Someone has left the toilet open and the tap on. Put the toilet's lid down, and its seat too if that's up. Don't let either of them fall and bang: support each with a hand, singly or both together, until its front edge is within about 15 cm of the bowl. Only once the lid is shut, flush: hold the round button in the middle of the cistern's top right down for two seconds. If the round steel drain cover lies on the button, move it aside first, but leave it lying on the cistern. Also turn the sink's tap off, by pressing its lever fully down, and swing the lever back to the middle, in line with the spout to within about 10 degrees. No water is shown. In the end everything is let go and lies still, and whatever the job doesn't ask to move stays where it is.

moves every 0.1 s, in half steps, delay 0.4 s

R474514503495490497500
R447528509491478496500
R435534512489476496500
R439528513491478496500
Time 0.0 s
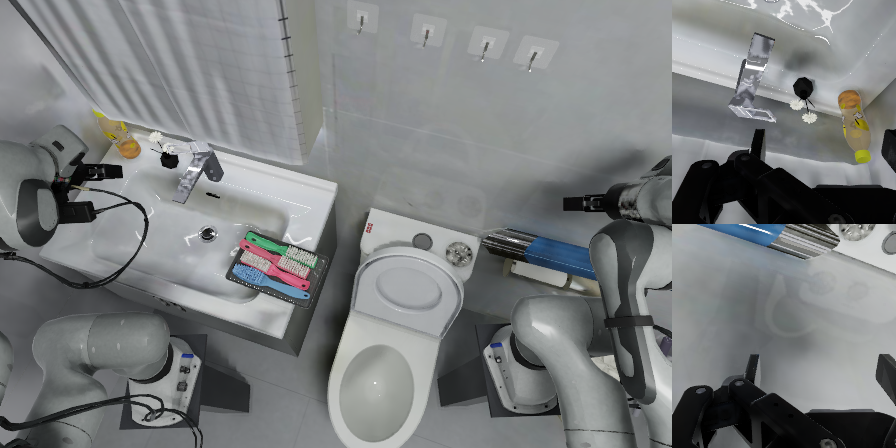C564 R627706360498588547400499498087e612694219 L362704380499587549400501497088e377662229

R441530510491476494500
R443530510491478494500
R442532514489478496500
R439530513489476496500
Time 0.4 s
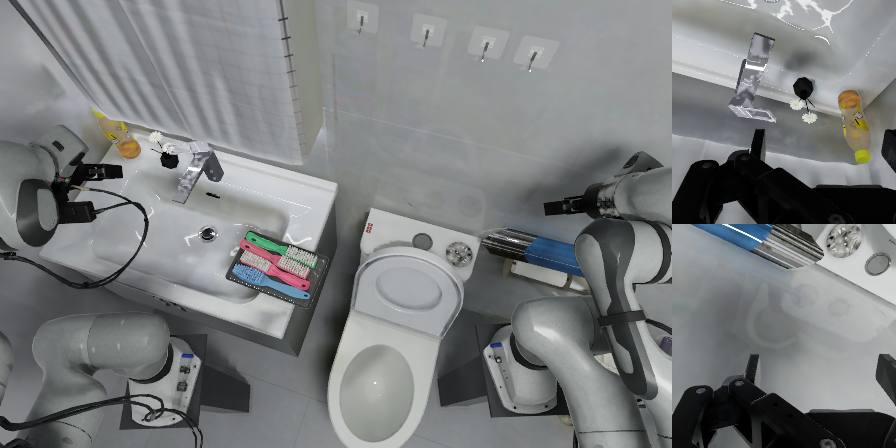C564 R618711361494591541401502484087e618691220 L362704380499587549400501497088e377662229

R441528510489478496500
R441528510491478496500
R439528511491476494500
R441530512491478496500
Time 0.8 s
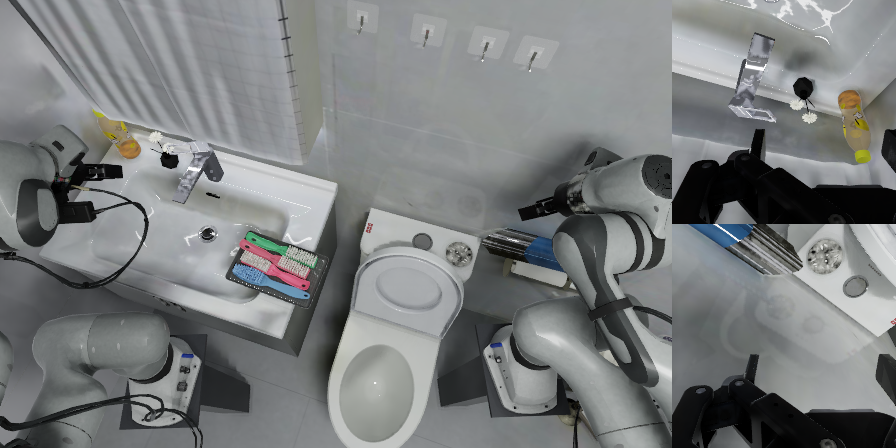C564 R606718363492594533406504467087e626682224 L362704380499587549400501497088e377662229

R441530512489478496500
R441530510489476494500
R443530510489478494500
R443534512489478496500
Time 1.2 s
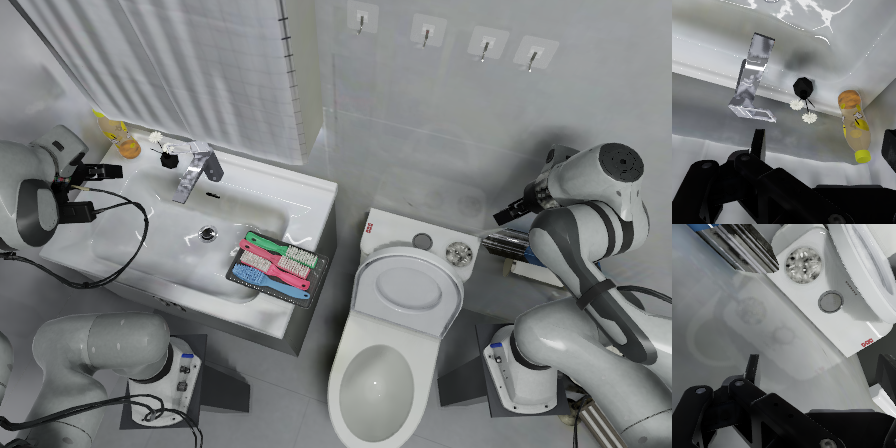C564 R593724365490596525413504451087e632670233 L362704380499587549400501497088e377662229

R447540509489476496500
R451540508489478496500
R453544508489478494500
R457548507487476495500
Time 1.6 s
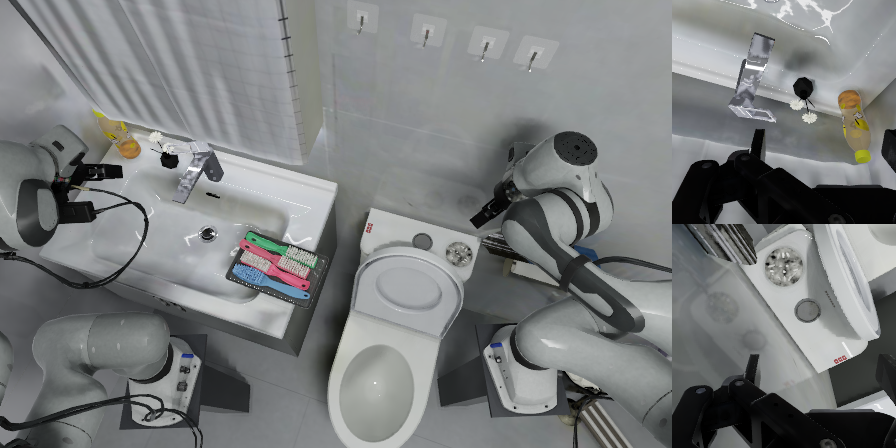C564 R582731367491598516423503437087e634657245 L362704380499587549400501497088e377662229

R458548505487480495500
R462552506487480497500
R466556505487478497500
R468562503485480495500
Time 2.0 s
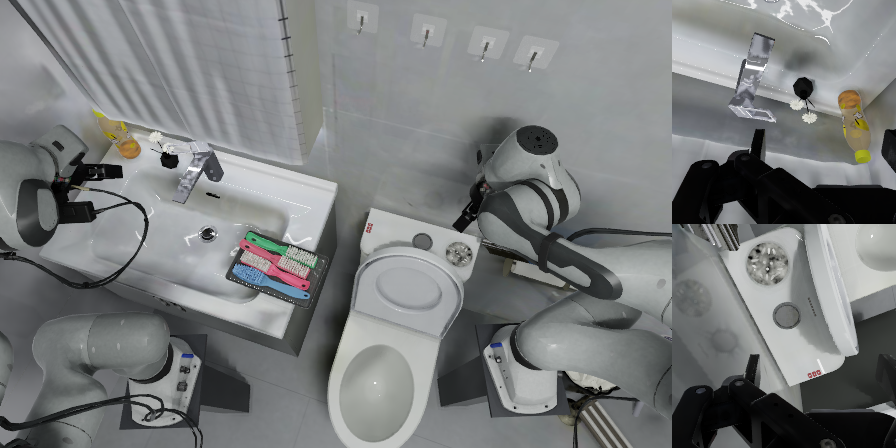C564 R572739368493600506435500424087e632646260 L362704380499587549400501497088e377662229

R470564504485482495495
R474562503485480495495
R476566501485480495500
R476570501485482495500
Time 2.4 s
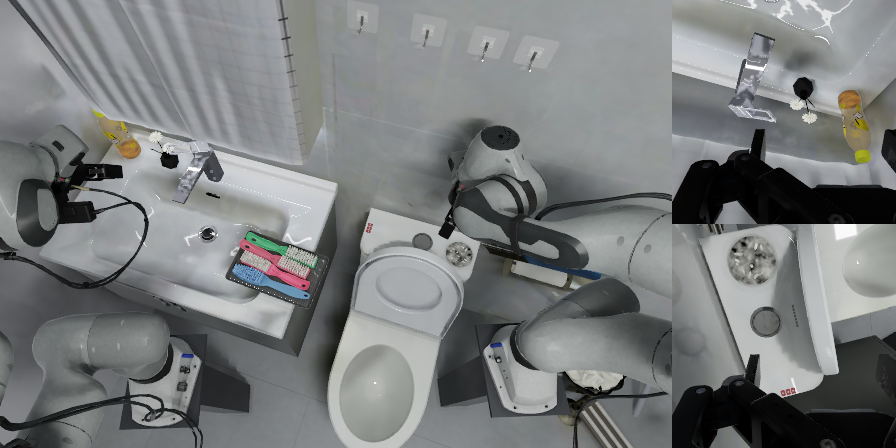C564 R565751368496600495447494415087e625638276 L362704380499587549400501497088e377662229

R476568503487482497500
R480570500487484497500
R487542499491490498500
R493544495496496499487
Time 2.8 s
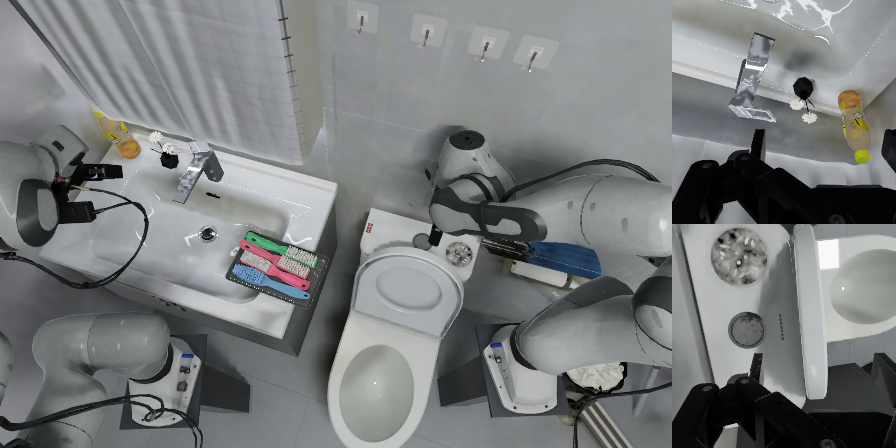C564 R560765368502599484459486410082e615635294 L362704380499587549400501497088e377662229

R498550490498496500487
R501568484498496500490
R496550493
R499530494500500500489
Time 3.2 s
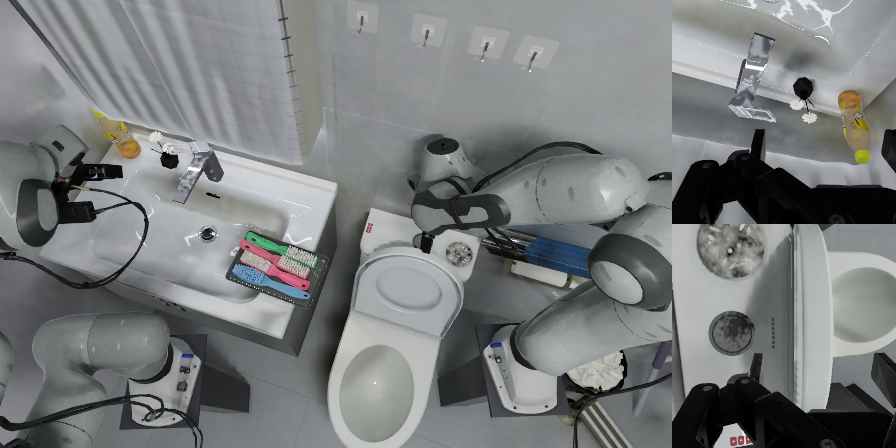C564 R557776368506597477467480408081e605636309 L362704380499587549400501497088e377662229

R500526492500500500489
R502534489500500500491
R501532494
R499520494
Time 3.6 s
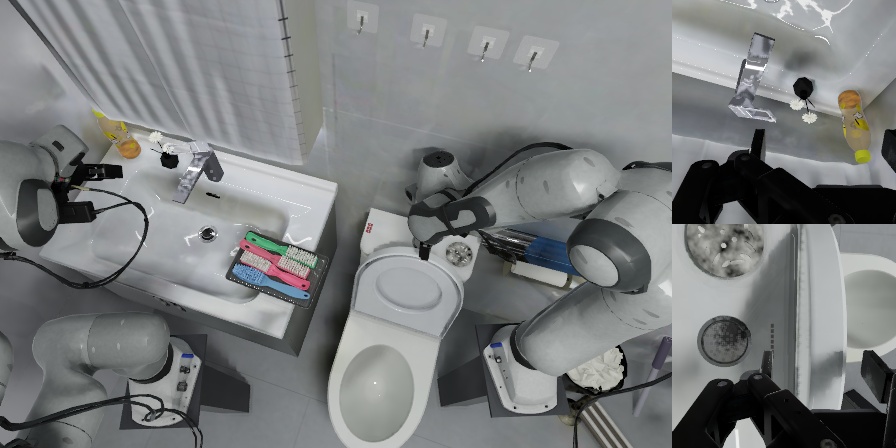C564 R557787366507597476469480407068e601638315 L362704380499587549400501497088e377662229

R499516496
R499516494
R501518496
R499518494
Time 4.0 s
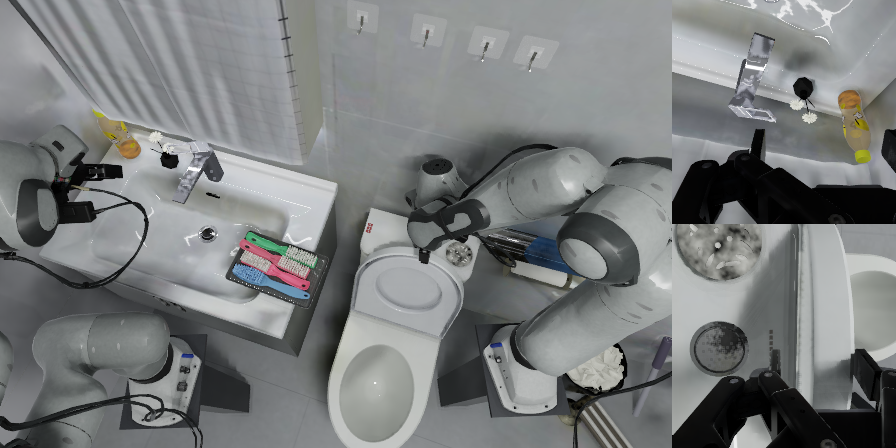C564 R558792365507597477469480407058e599639318 L362704380499587549400501497088e377662229

R499516496
R499508496
hold
hold
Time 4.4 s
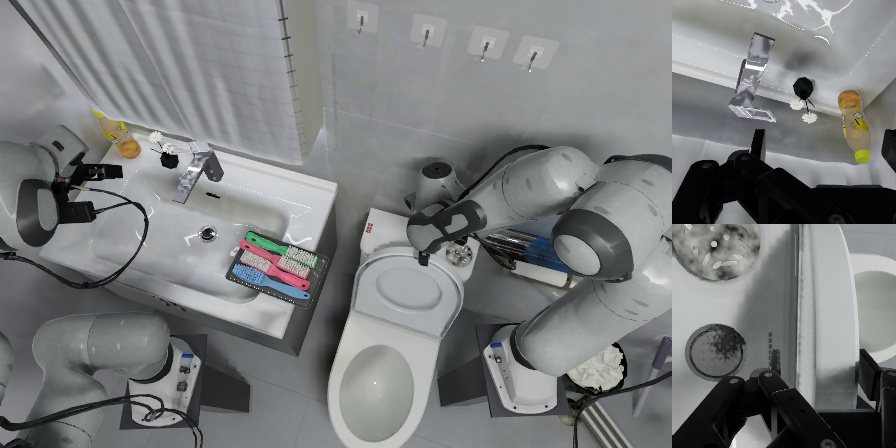C564 R558795364507597477469480407058e597639320 L362704380499587549400501497088e377662229

hold
R492496471506500499484
R484492444513500495484
R478490423519498494487
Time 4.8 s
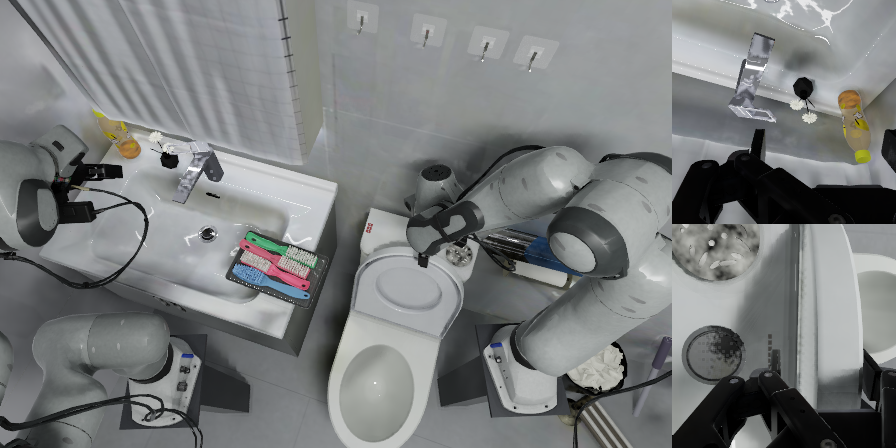C564 R558796364507597477469480407058e597640320 L362704380499587549400501497088e377662229

R490494451511500496500
R491498455509502496500
R488498451513500493500
R476496427519498492500
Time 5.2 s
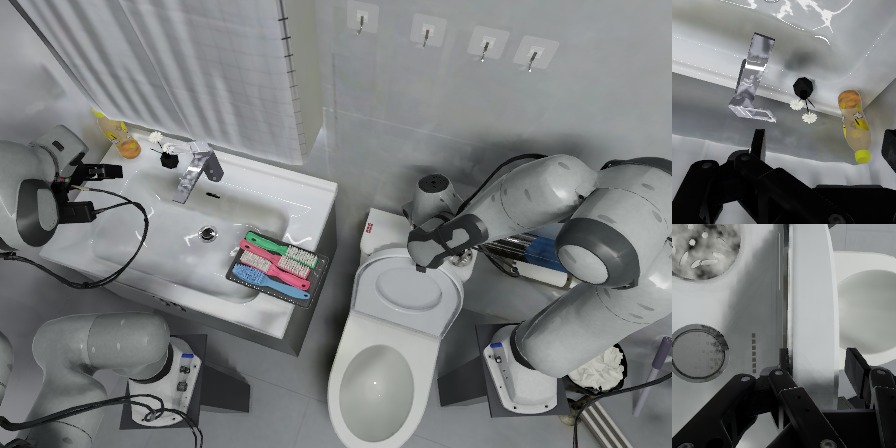C564 R555795357509598482469486406044e597639316 L362704380499587549400501497088e377662229

R483498446513500495500
R487500458512502498500
R486502454515500495500
R477504429519498494500
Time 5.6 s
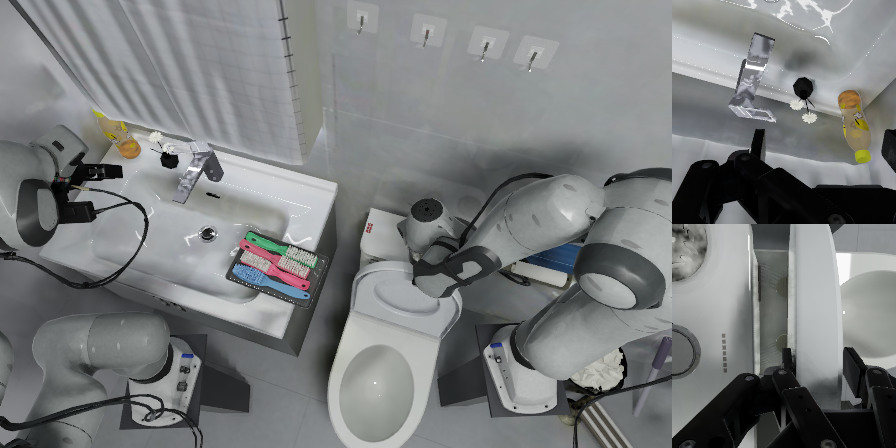C564 R552794346512599491469495405042e599637309 L362704380499587549400501497088e377662229

R485502450513500495500
R487506460511502496500
R484508454515502495500
R475512428519500494500
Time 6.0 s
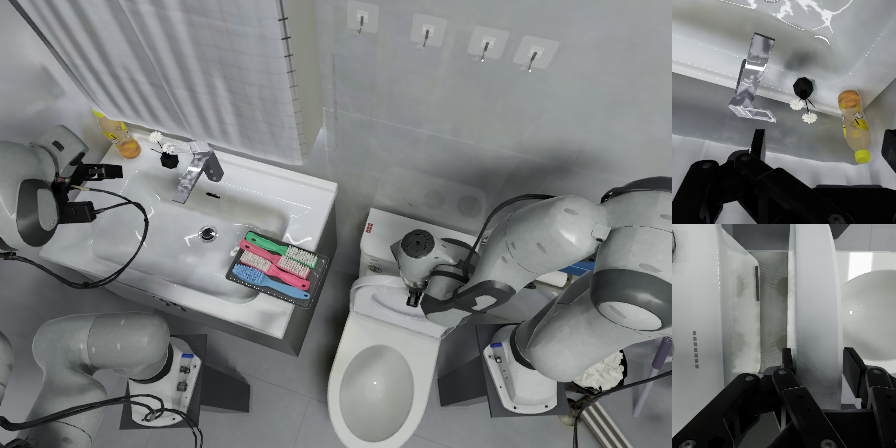C564 R549794335515599501469506405042e600636304 L362704380499587549400501497088e377662229

R484508452511500496500
R486510462511500496500
R483516457515500495500
R475522430519500494500
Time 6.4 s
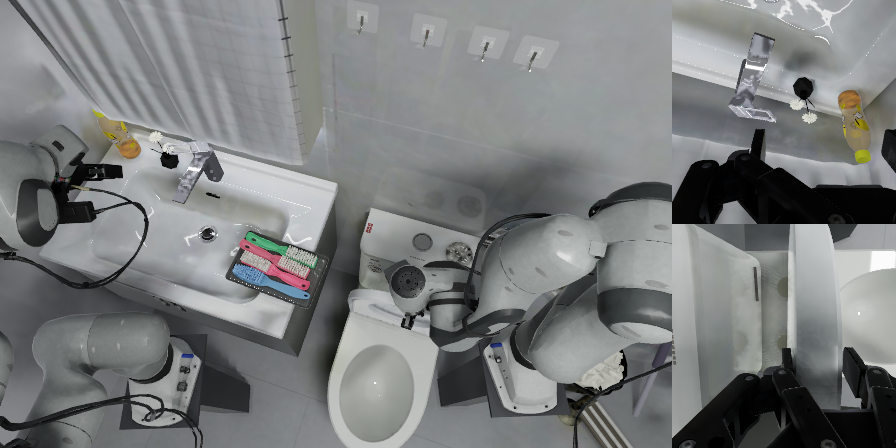C564 R545795324518598511469517406042e598636301 L362704380499587549400501497088e377662229

R481512457511500496500
R482514465509500496500
R483520457513502495500
R476528434517500494500
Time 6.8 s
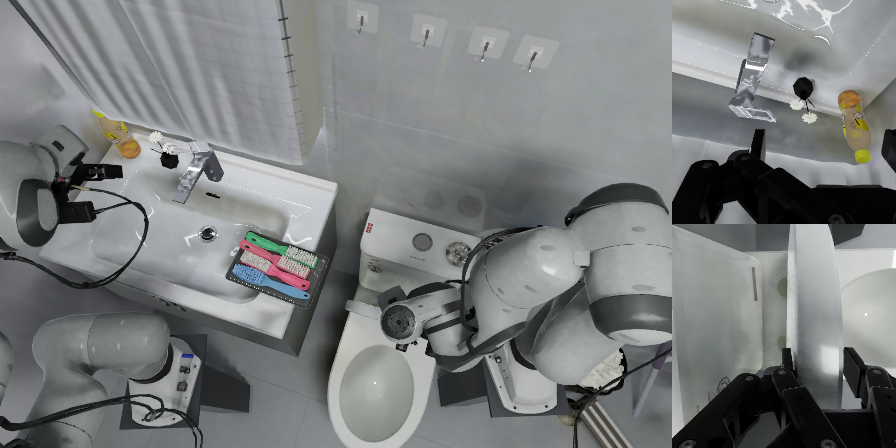C564 R542798313521595521470527408042e592638301 L362704380499587549400501497088e377662229

R481518457511500496500
R483520469510500500500
R484526463513500501500
R479536441516498499500
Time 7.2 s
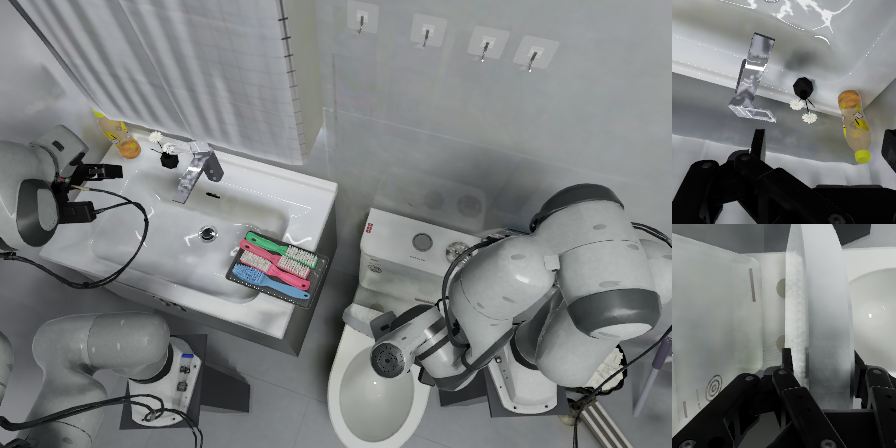C564 R539801303525593529471536411042e583641303 L362704380499587549400501497088e377662229

R483526461512500498500
R484524473511498502500
R483530467511496506500
R481544449515494505500
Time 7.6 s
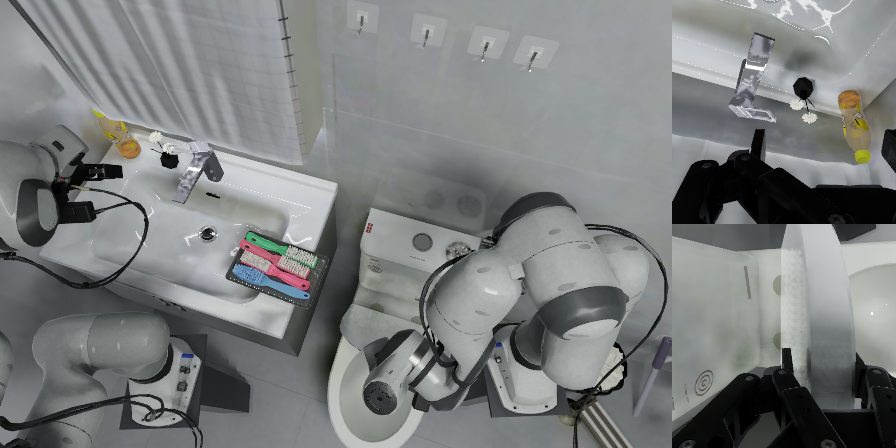C564 R536806293525590536471543414042e573646303 L362704380499587549400501497088e377662229

R486532464513498501500
R486532472511496504507
R488536472511494506507
R484550454516490509505
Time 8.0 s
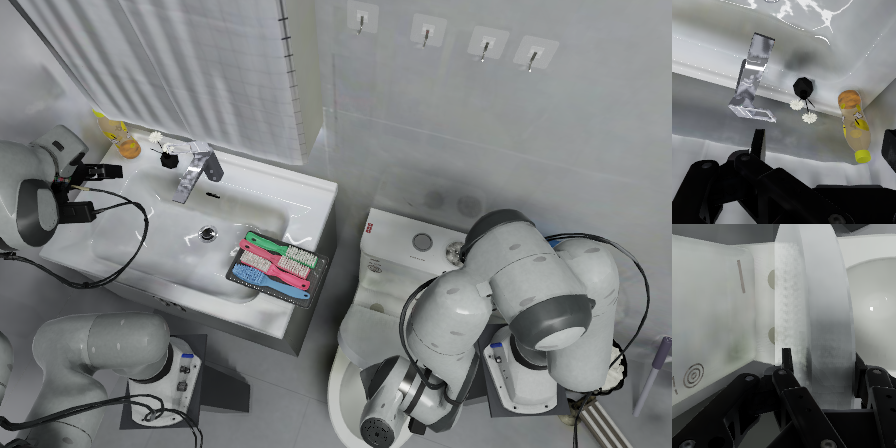C564 R533812284523587543472548417042e563653300 L362704380499587549400501497088e377662229

R489536468511494504500
R491534475511494504500
R489540476511492506500
R485556460516488509500
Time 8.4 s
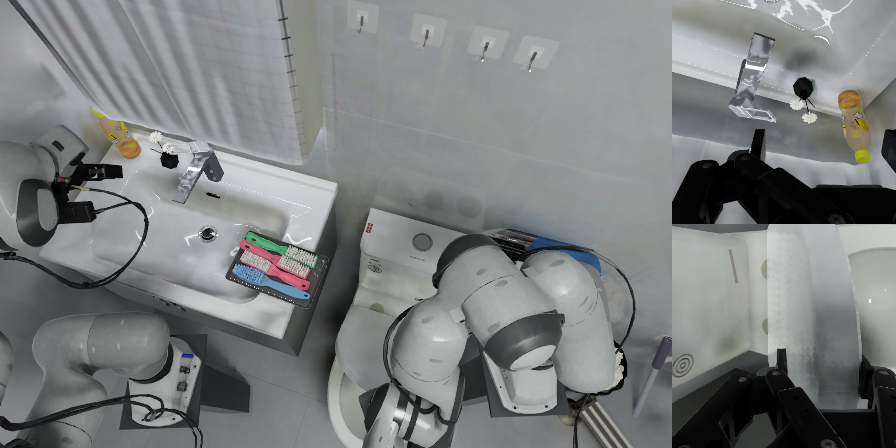C564 R530819275518584551474554420050e554661294 L362704380499587549400501497088e377662229

R490540473511492506500
R492536481509494504506
R490542482509490504506
R487562466514486507500
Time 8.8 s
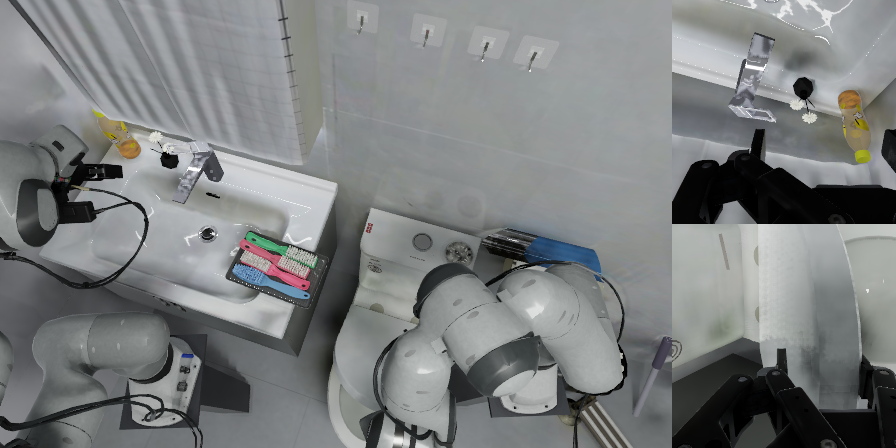C564 R528827267512581557477558422050e547671286 L362704380499587549400501497088e377662229

R491544475511492506500
R494540483511492502500
R493544485510490500500
R488564474515488503500
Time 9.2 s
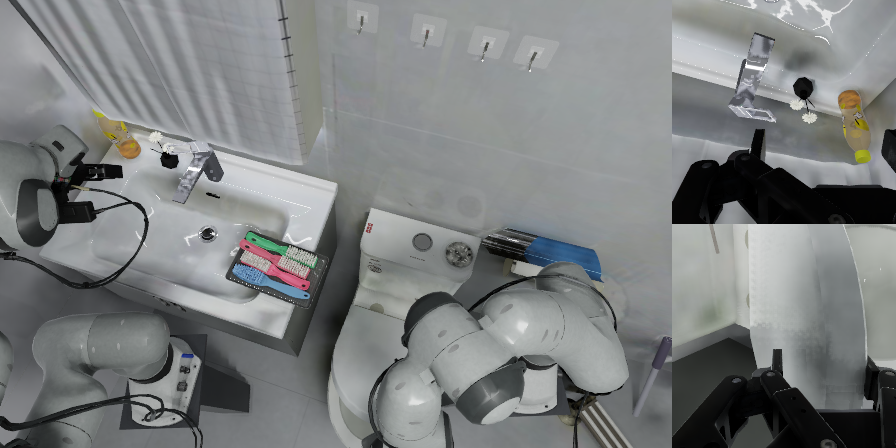C564 R527836261505578563480562424056e544681277 L362704380499587549400501497088e377662229

R495548485513492503500
R496542491510494500506
R496546491510494498506
R492568481514492499505
